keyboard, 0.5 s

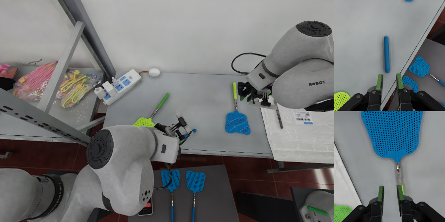R 326 595 332, -2 100 2, -98 -3 20, 27. L 14 572 142, 43 87 26, 52 0 -85, 27. Camera 654, -3 91 42, 100 3 0

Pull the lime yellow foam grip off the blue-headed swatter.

R> a13 f1 w1 q2 L> x1
